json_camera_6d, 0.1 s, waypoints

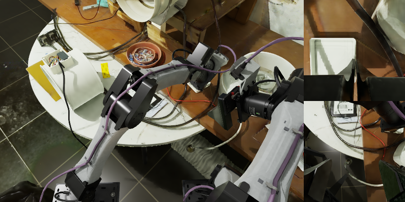R 200 9 583, -58 -24 78, 74 -55 38, 87. L 220 -65 854, 60 7 80, 55 69 -47, 2. Camera 697, 0 -56 -83
{"right": {"position": [0.200, 0.009, 0.583], "rotation": [-0.335, -0.797, -0.503, 0.741, -0.553, 0.382], "gripper": 0.087}, "left": {"position": [0.220, -0.065, 0.854], "rotation": [0.582, -0.723, -0.373, 0.552, 0.688, -0.471], "gripper": 0.002}}

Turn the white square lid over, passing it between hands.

{"right": {"position": [0.199, 0.010, 0.583], "rotation": [-0.331, -0.795, -0.508, 0.741, -0.552, 0.382], "gripper": 0.087}, "left": {"position": [0.220, -0.064, 0.854], "rotation": [0.586, -0.721, -0.370, 0.553, 0.690, -0.468], "gripper": 0.022}}
